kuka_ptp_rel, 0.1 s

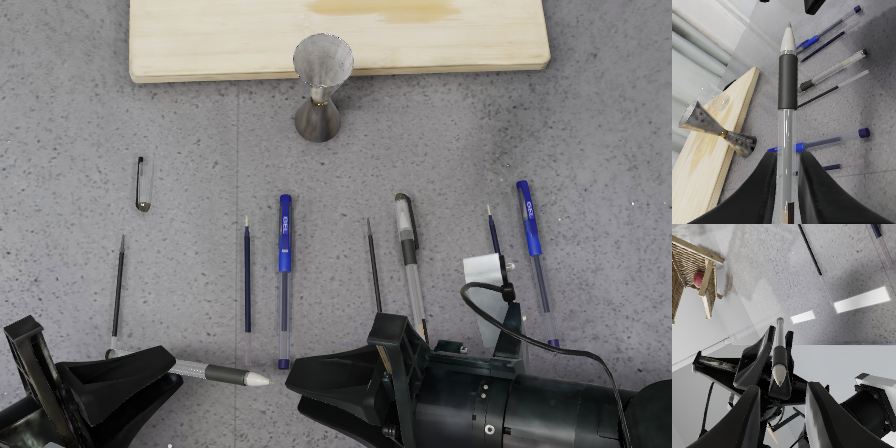R joints 24 73 -45 78 47 10, 225 -15 147, 21 88 -43, -43 -31 -85, 24. L joints -13 66 -20 70 -45 1, 241 90 108, 53 -80 -29, -67 -19 -72, 10. Camera 154 5 718, 30 -6 -95, -2 -100 6

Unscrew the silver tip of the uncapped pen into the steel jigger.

R: PTP_REL {A1 0.24, A2 0.13, A3 -0.08, A4 0.15, A5 -0.30, A6 -0.06}
R: GRIP(25.1)
L: GRIP(0.0)
